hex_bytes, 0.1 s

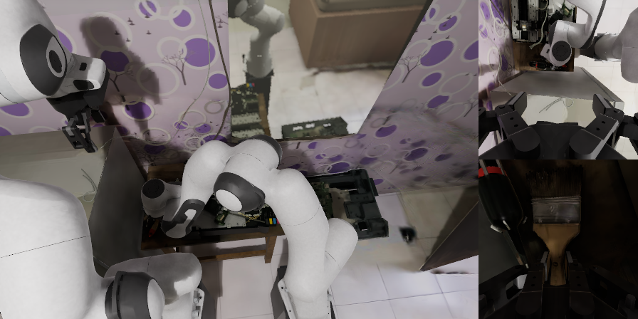R -373 1111 466, -23 97 9, 90 24 -35, 20. L -354 507 427, 0 100 0, 10 0 -99, 85. Camera 1135, -2 82 57, 100 3 0

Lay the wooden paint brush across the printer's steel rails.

8017F372C8008047F4FFB800800800800800800004
